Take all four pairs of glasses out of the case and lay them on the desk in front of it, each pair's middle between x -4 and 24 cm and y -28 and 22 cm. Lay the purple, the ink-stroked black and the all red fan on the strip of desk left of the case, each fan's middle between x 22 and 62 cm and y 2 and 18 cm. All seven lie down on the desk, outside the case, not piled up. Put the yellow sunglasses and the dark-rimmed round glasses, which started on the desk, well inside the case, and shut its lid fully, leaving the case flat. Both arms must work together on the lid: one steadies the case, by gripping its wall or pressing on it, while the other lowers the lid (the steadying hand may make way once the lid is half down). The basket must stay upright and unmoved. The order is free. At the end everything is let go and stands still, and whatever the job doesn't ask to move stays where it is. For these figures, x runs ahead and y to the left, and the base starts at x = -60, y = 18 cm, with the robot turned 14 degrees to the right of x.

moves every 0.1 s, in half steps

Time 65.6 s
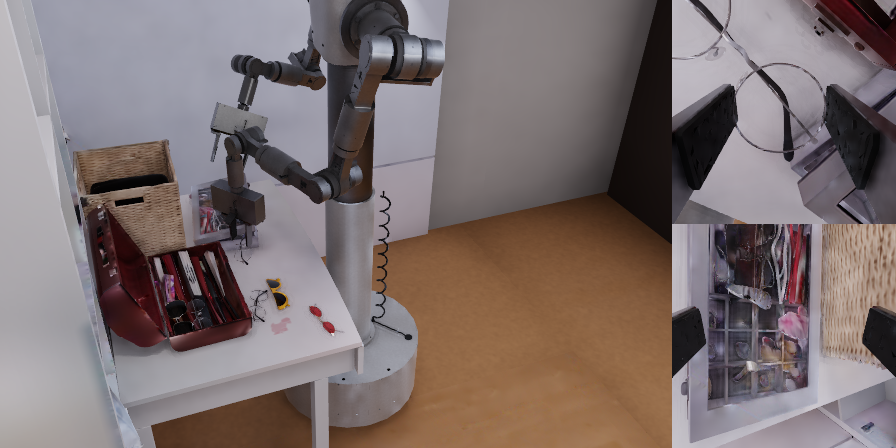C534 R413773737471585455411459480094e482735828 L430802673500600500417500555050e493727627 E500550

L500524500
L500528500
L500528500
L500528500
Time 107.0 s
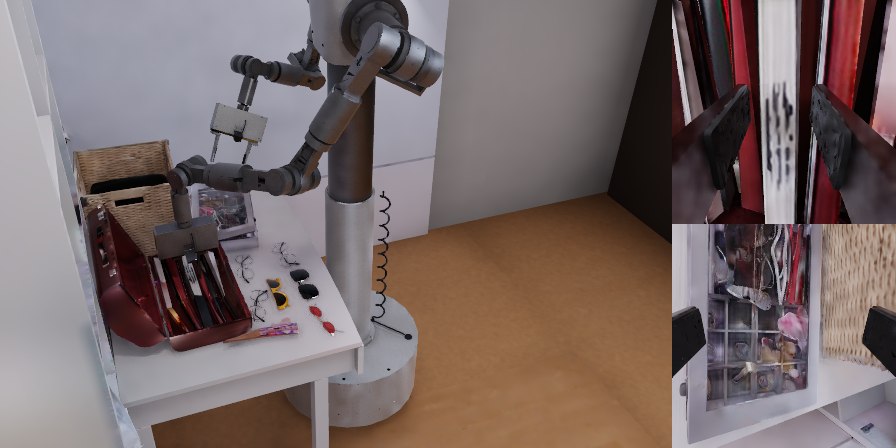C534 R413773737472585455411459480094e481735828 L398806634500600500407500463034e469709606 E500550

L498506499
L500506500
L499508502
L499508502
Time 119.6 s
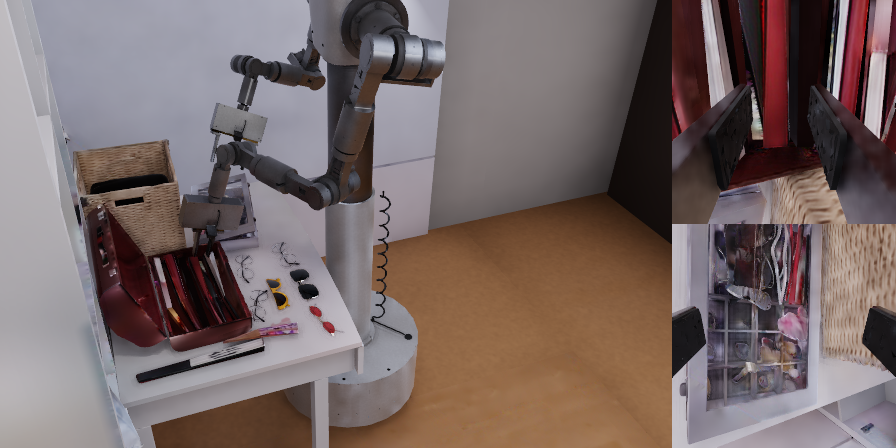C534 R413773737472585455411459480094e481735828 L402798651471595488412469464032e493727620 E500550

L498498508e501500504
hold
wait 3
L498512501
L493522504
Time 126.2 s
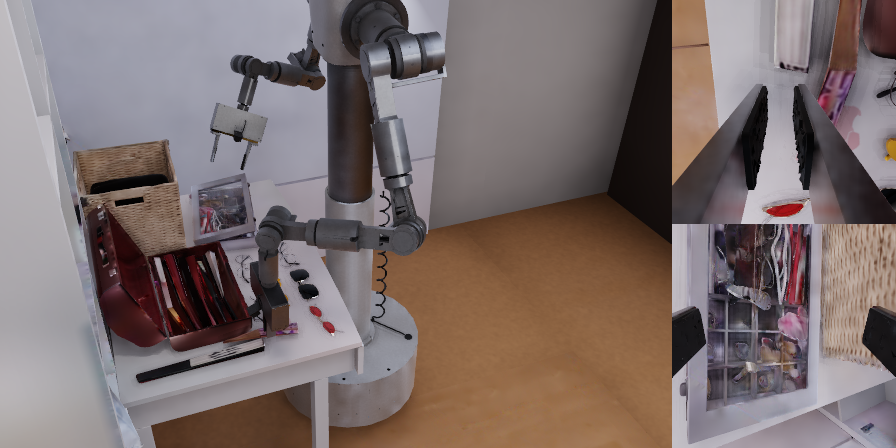C534 R413773737472585455411459480094e481735828 L459807577495599511462488592014e540720562 E500550

L517508476500510500500e517494490
L510504486500506500500e510496494
L504502495e505498497
hold
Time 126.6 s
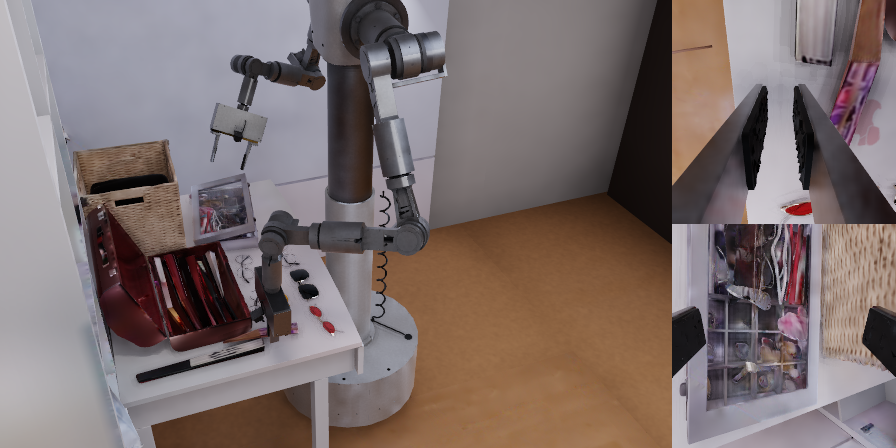C534 R413773737472585455411459480094e481735828 L461808574495599511465488593014e542719561 E500550

hold
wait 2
L493482509499496502517
L487464517501490502517
L473458538501478502505
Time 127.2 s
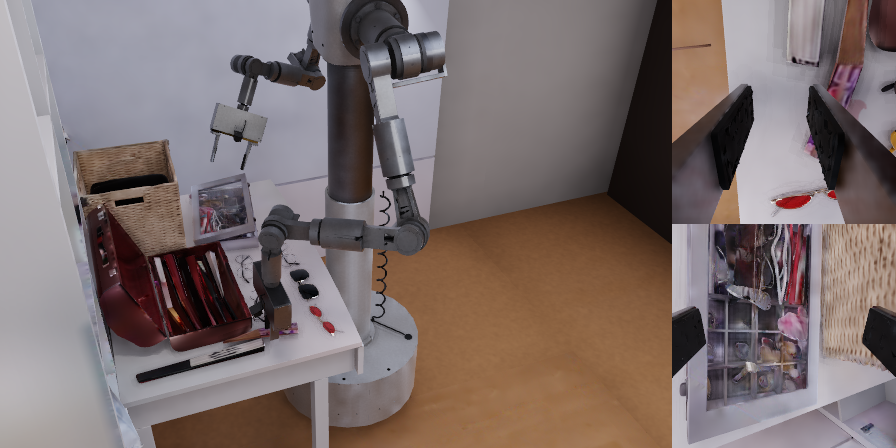C534 R413773737472585455411459480094e481735828 L459804577494599511459488590031e541720562 E500550

L462456554501468502500
L458456559503468505500
L457456556503468505500
L456454558501466504500
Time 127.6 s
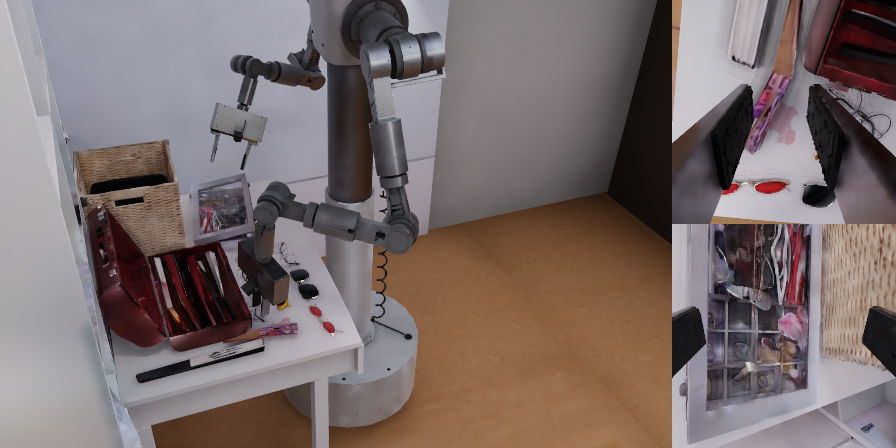C534 R413773737472585455411459480094e481735828 L451794589488599510437485576031e536726573 E500550

L456454558501466504500
L456454558503468505500
L456454558503468505500
L476474535501482502500
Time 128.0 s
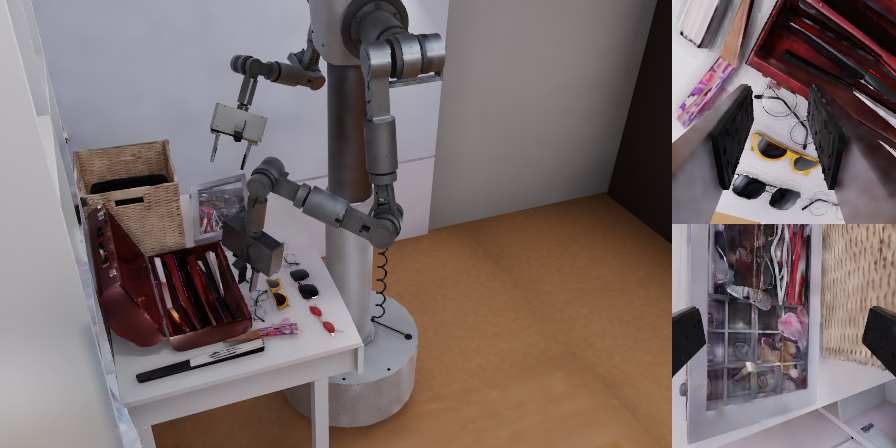C534 R413773737472585455411459480094e481735828 L442785601483598508422481560031e529731585 E500550

L491494510
hold
hold
hold
L499502502500498500500e499500502
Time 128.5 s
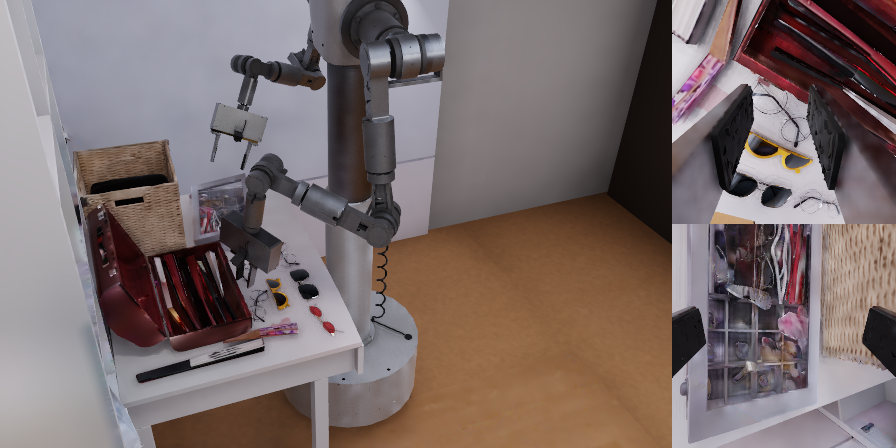C534 R413773737472585455411459480094e481735828 L441784602482598508421481559031e527732587 E500550

L494508507501492498500e496502507
L487514515501486498500e488504513
L480520526502480499500e484504520
L474526532503476497500e478506527
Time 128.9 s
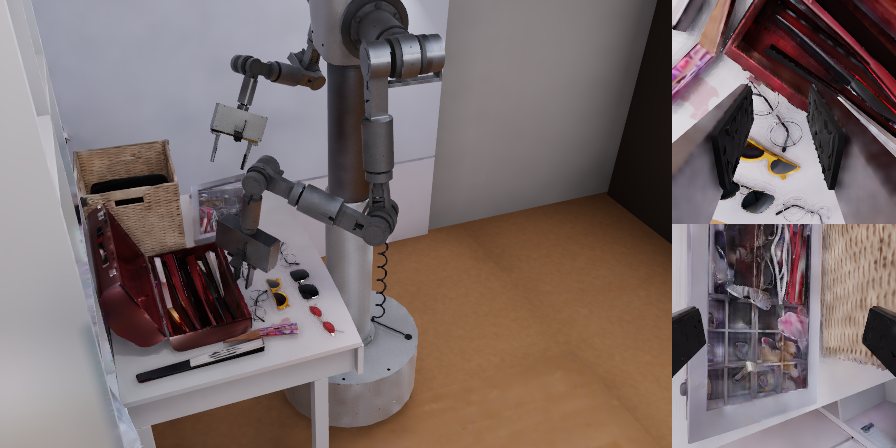C534 R413773737472585455411459480094e481735828 L438788605484598507414482548031e525732590 E500550

L470528539501472496500e470506531
L464528546501468498500e469504537
L460528553501466498500e466504540
L458528559500466500500e463502543
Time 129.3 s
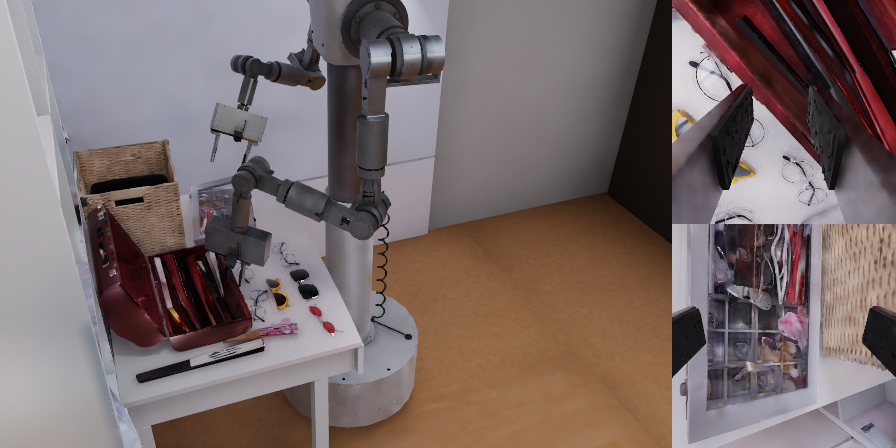C534 R413773737472585455411459480094e481735828 L431794615484599503405484525031e517733598 E500550

L456528560500464500500e464500546
L452524565499464502500e459498549
L452518567499466504500e459496549
L452514565498466506500e461494549
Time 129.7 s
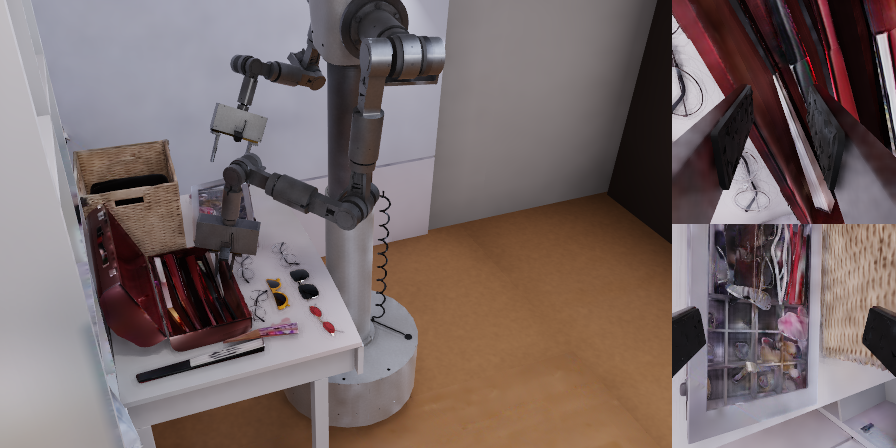C534 R413773737472585455411459480094e481735828 L421799629482598498402482498031e509733608 E500550

L450508565498468508500e462492547
L452504565500470508500e462490545
L455502562499472510500e465490544
L459498557499476510500e468488541
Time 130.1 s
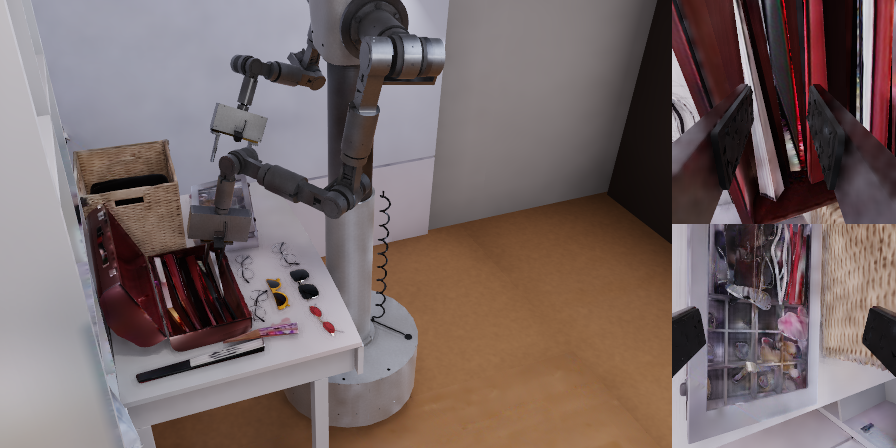C534 R413773737472585455411459480094e481735828 L411801642477597493406476476031e501731618 E500550

L461494551499480510500e471488537
L467494545500482508500e474488532
L473494536500486508500e478490525
L480494526500490506500e487494517
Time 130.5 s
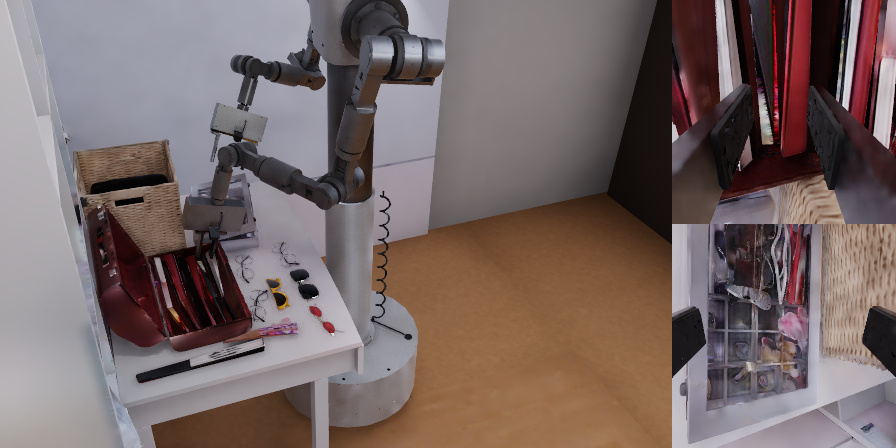C534 R413773737472585455411459480094e481735828 L405799651472595489412470464031e497729624 E500550

L487496515499494504500e490496512
L494498507e496498505
hold
hold
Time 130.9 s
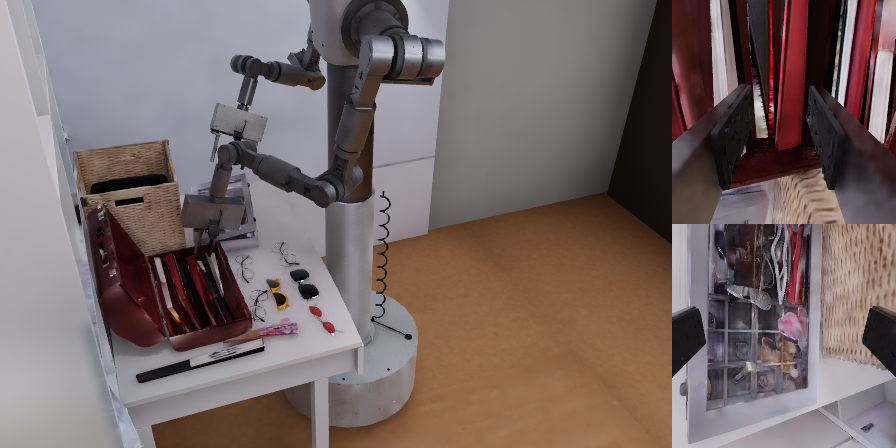C534 R413773737472585455411459480094e481735828 L403799652471595488413469463031e496728625 E500550

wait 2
L498508491501502496500e491496493
L495528467502506484500e466484480
L492544442503506474500e438468468
L489544428507504469500e424456460
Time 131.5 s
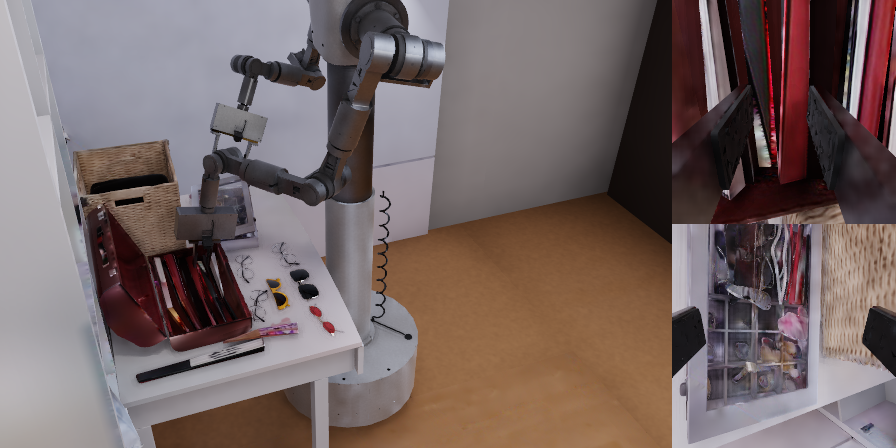C534 R413773737472585455411459480094e481735828 L403806644484598491408482466031e487724621 E500550

L491532431513500468500e422450459
L489512443513498475500e435452465
L493502467510498486500e460468478
L497500489505498495500e486490490
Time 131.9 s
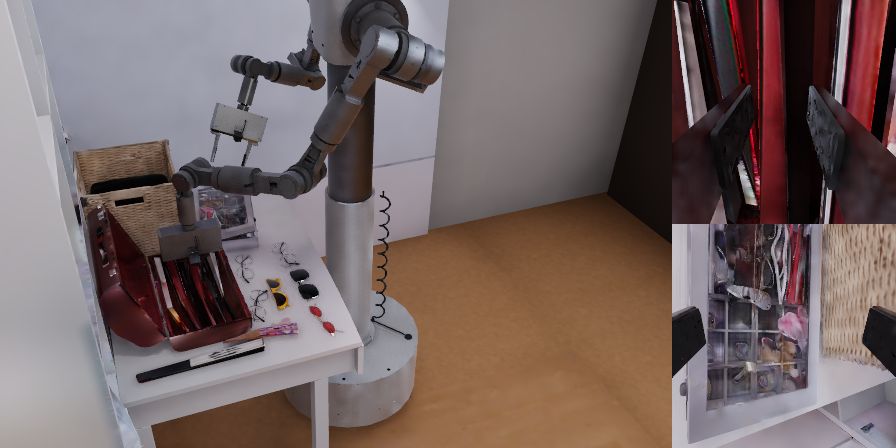C534 R413773737472585455411459480094e481735828 L400809634499600499406499465031e475715614 E500550

L499500498
hold
hold
hold
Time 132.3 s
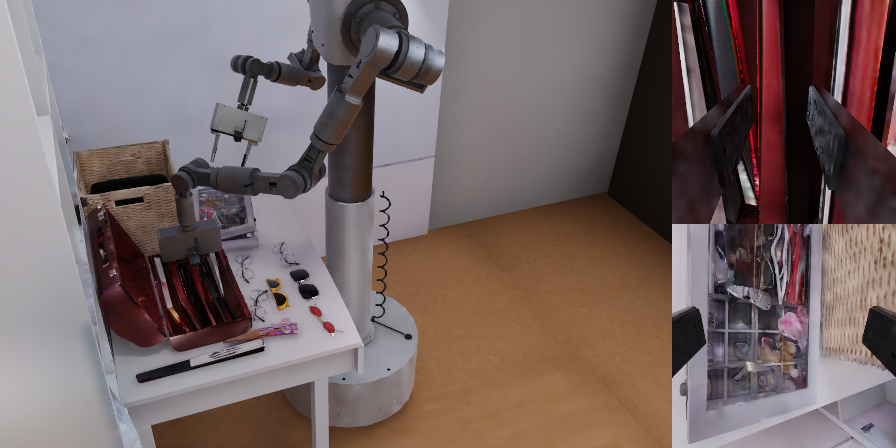C534 R413773737472585455411459480094e481735828 L400809634500600499406500465031e475715614 E500550

L504502493500500500491
L508502488500500500491
L508502486
L508502486
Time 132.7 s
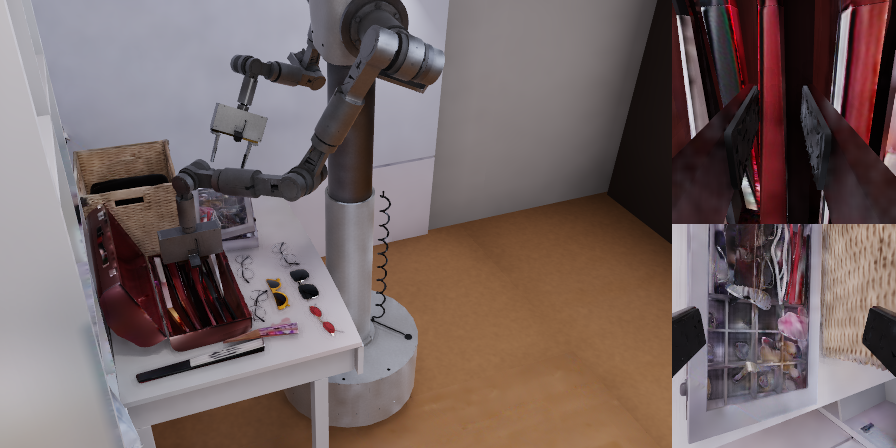C534 R413773737472585455411459480094e481735828 L401809632499600499406499465023e476716613 E500550

L508502488e503500474
L505502489e501498473
L503502488
L504504493
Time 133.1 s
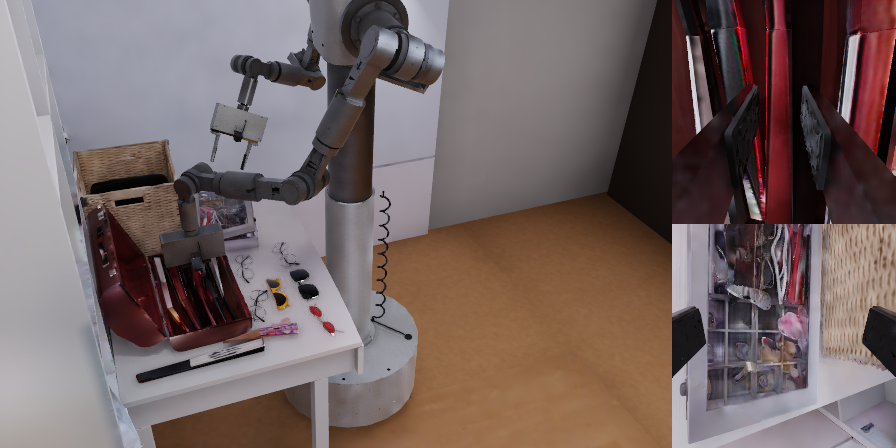C534 R413773737472585455411459480094e481735828 L403810630500600500406500465023e477716609 E500550

L504504493
L504504493
L504502495
L504502495
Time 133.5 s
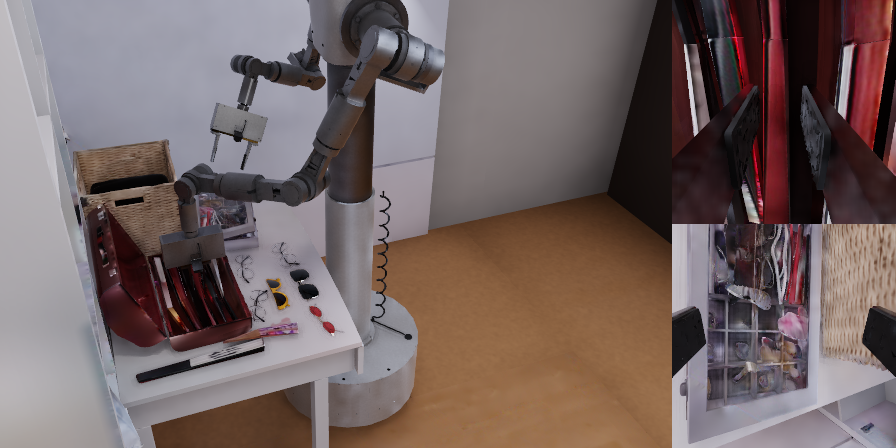C534 R413773737472585455411459480094e481735828 L403810628500600499406500465023e478717607 E500550

L504504495e499498481
L504504495e499496481
L502502492
L502502492
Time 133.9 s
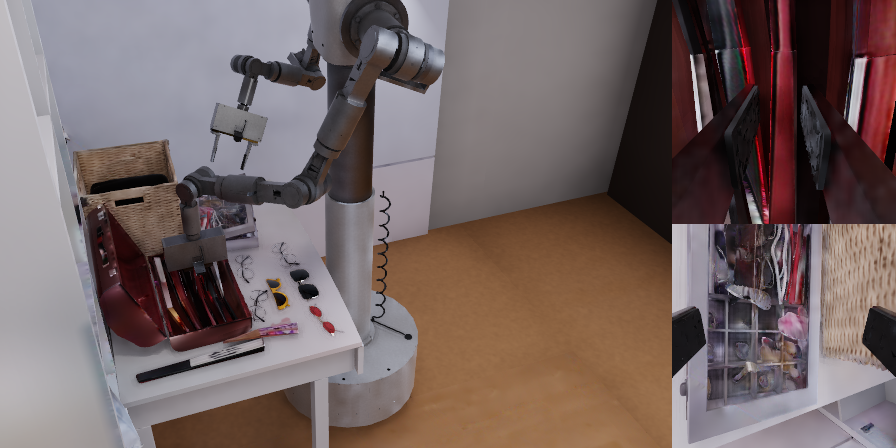C534 R413773737472585455411459480094e481735828 L405811627500600500406500465023e478717605 E500550

L504504495500502500500
L504504495
L502502494
L502502494
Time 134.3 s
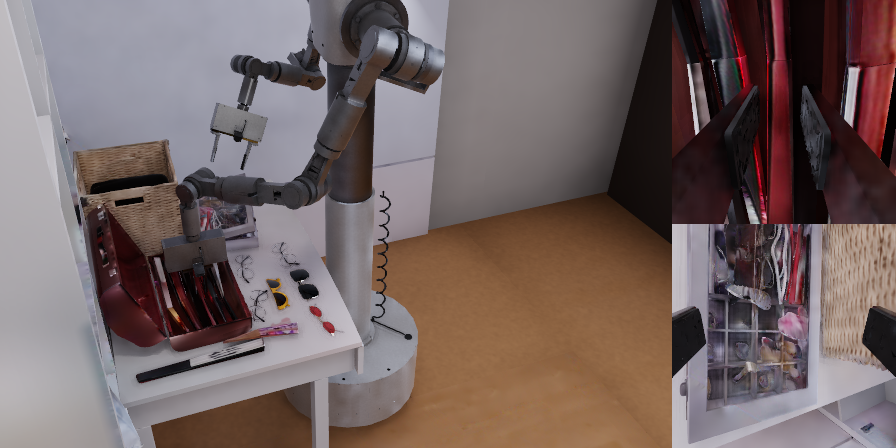C534 R413773737472585455411459480094e481735828 L405812626500600499406500465023e479717604 E500550

hold
hold
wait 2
L501504502
L499506502
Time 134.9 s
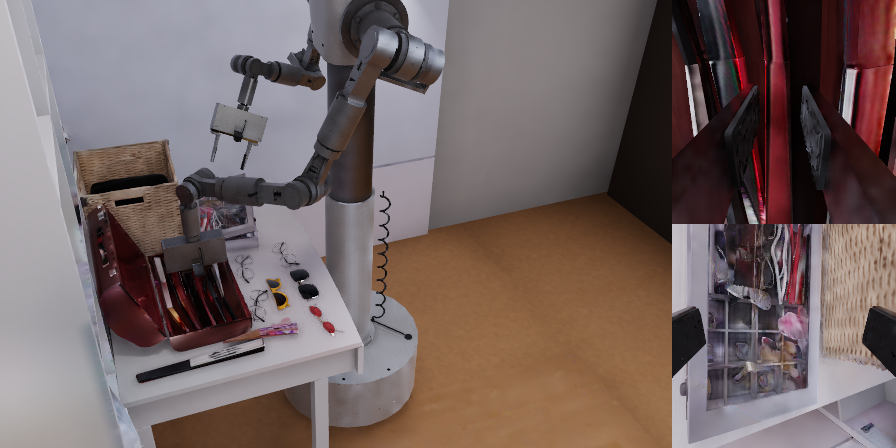C534 R413773737472585455411459480094e481735828 L405812625500600500406500465023e479717604 E500550

L500506500
L501506498
L501506498
L500506500
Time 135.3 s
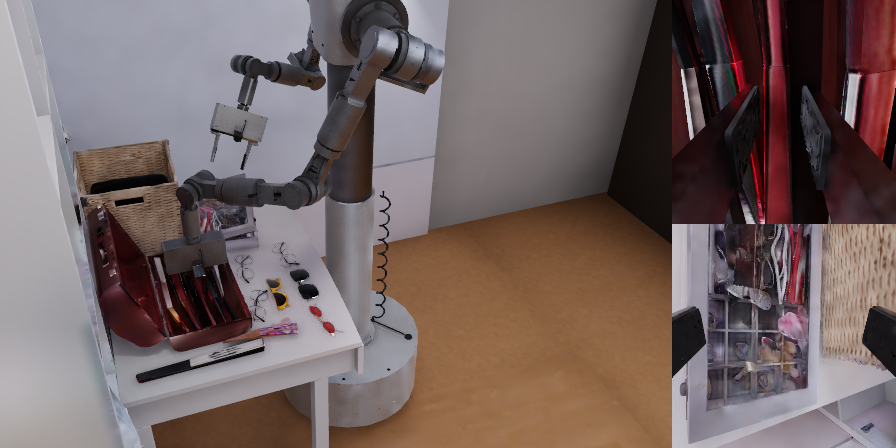C534 R413773737472585455411459480094e481735828 L405813625500600500406500465023e479717604 E500550

L500508500
L500508500
L500506500
hold
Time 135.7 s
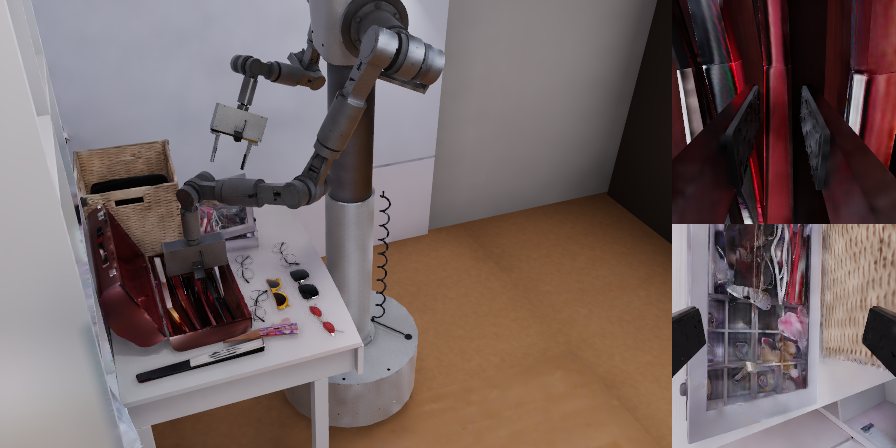C534 R413773737472585455411459480094e481735828 L405814625500600500406500465023e478717604 E500550

hold
hold
L500498500
L502496501
hold
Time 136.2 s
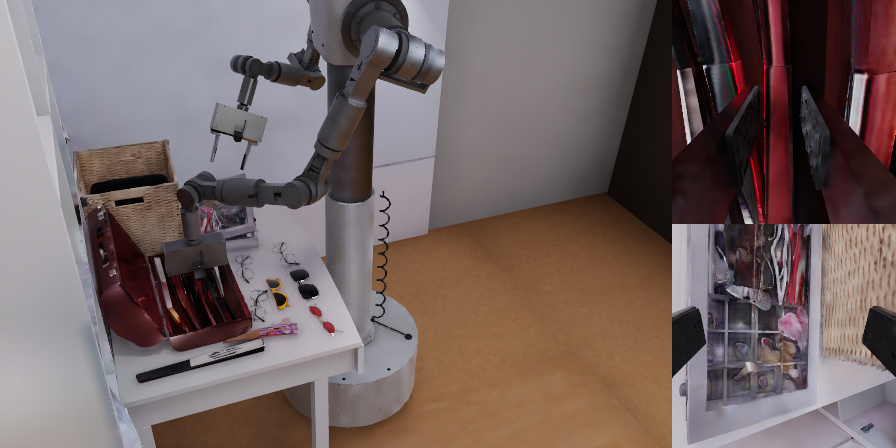C534 R413773737472585455411459480094e481735828 L405814625500600500406499466023e479717604 E500550

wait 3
L496500499
L494500498
L496502499
L500500500
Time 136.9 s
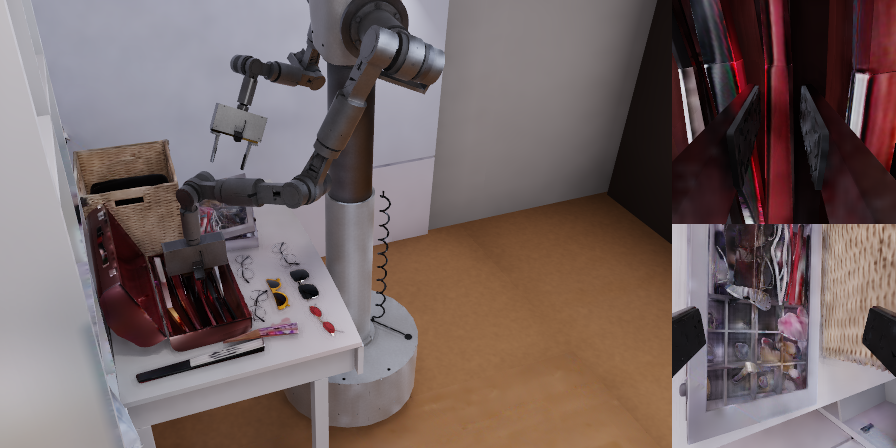C534 R413773737472585455411459480094e481735828 L405814625500600500406500466022e478716604 E500550

L500500500
hold
hold
L499488502
L499478504
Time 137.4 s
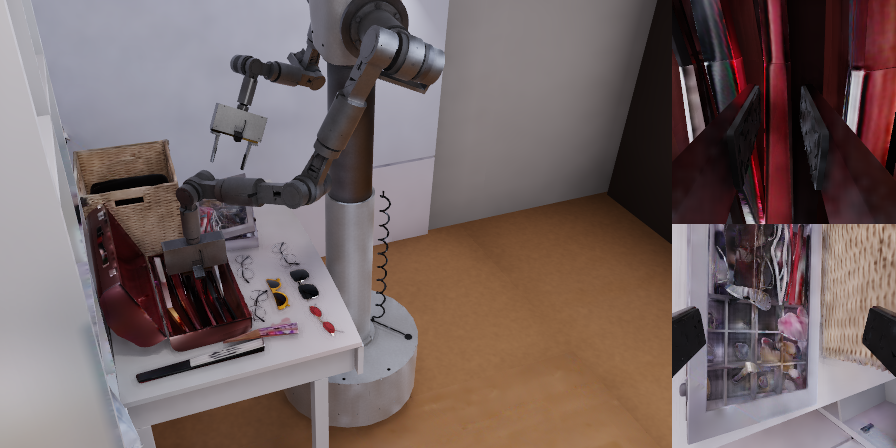C534 R413773737472585455411459480094e481735828 L405813626500600500406500466022e478716604 E500550

L496486513499500502513
L493494523498500506513
L493498525496500505500
L492498527496500505500
